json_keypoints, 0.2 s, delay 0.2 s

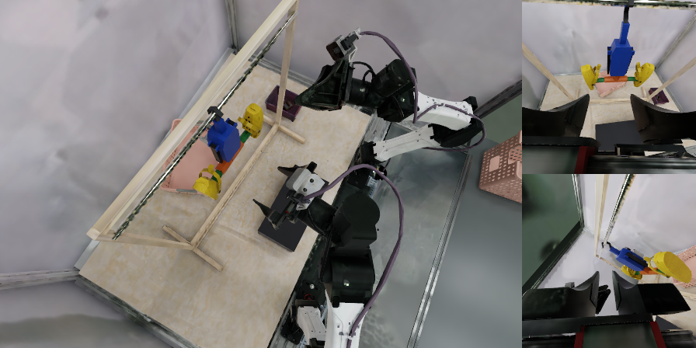R 277 -131 517, 83 44 34, 47 -22 -86, 28. L 256 69 460, 98 -17 -12, -17 -98 6, 86. Camera 206 209 1007, 14 -27 -95, -89 -46 0
{"right": {"points": [177.2, -183.6, 475.7, 266.0, -125.8, 536.9, 288.2, -136.2, 496.2]}, "left": {"points": [138.4, 89.7, 475.3, 246.9, 17.0, 463.3, 264.4, 121.2, 457.4]}}

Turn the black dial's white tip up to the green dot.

{"right": {"points": [177.2, -183.6, 475.7, 266.0, -125.7, 537.0, 288.3, -136.2, 495.8]}, "left": {"points": [139.4, 84.8, 466.0, 246.3, 11.1, 446.5, 265.5, 116.0, 446.2]}}
